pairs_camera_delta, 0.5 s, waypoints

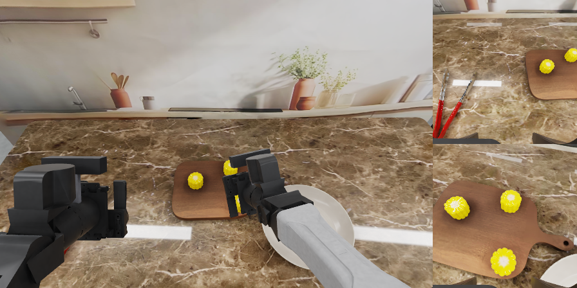R 79 157 693, -21 -1 98, 96 -20 20, 74. L -222 153 527, 1 -8 100, 100 1 -1, 73. Camera 706, 0 -68 -73

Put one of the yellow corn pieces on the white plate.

R: position x=-11 y=+15 z=+60 rotation rx=-4.8 ry=+1.2 rz=-1.3
